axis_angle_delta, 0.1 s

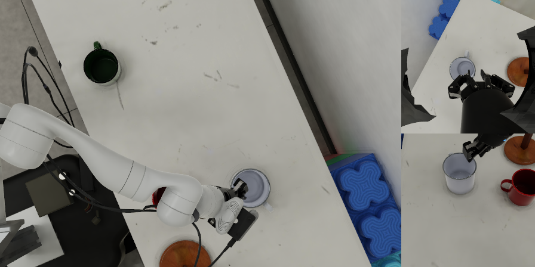R 625 -173 119, 35 -13 -93, -65 -75 -14, 44. Camera 545 -37 1493, 0 4 -100, 100 -10 0

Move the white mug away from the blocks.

position: 0.5 -0.2 -1.3; rotation: -0.29 0.75 0.59 0.2; gripper: 4.2
